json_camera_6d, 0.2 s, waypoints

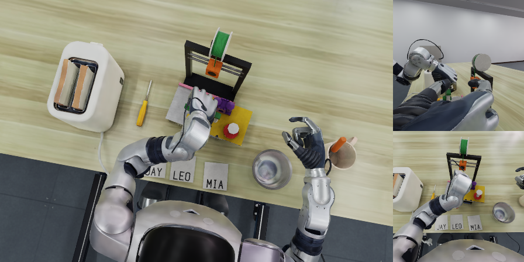R 207 -7 566, -83 -54 -11, 52 -84 17, 27, tips -4 76 134, -2 117 133, -11 81 86, -26 81 86, -39 85 77. L 12 -50 684, -16 19 97, 42 -87 24, 14, tips 4 82 131, 2 111 132, 12 82 88, 27 82 88, 40 86 80. Camera 819, 2 -17 -98
{"right": {"position": [0.207, -0.007, 0.566], "rotation": [0.187, -0.081, -0.979, 0.518, -0.839, 0.168], "gripper": 0.027, "thumb": [-0.004, 0.076, 0.134], "index": [-0.002, 0.117, 0.133], "middle": [-0.011, 0.081, 0.086], "ring": [-0.026, 0.081, 0.086], "little": [-0.039, 0.085, 0.077]}, "left": {"position": [0.012, -0.050, 0.684], "rotation": [-0.894, -0.445, -0.056, 0.421, -0.875, 0.239], "gripper": 0.014, "thumb": [0.004, 0.082, 0.131], "index": [0.002, 0.111, 0.132], "middle": [0.012, 0.082, 0.088], "ring": [0.027, 0.082, 0.088], "little": [0.040, 0.086, 0.080]}}

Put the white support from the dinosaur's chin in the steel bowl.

{"right": {"position": [0.169, -0.019, 0.558], "rotation": [0.225, -0.079, -0.971, 0.419, -0.892, 0.170], "gripper": 0.032, "thumb": [-0.004, 0.076, 0.134], "index": [-0.002, 0.116, 0.133], "middle": [-0.011, 0.081, 0.086], "ring": [-0.026, 0.081, 0.086], "little": [-0.039, 0.085, 0.077]}, "left": {"position": [0.012, -0.050, 0.684], "rotation": [-0.893, -0.446, -0.055, 0.422, -0.875, 0.239], "gripper": 0.000, "thumb": [0.004, 0.082, 0.131], "index": [0.002, 0.111, 0.132], "middle": [0.012, 0.082, 0.088], "ring": [0.027, 0.082, 0.088], "little": [0.040, 0.086, 0.080]}}
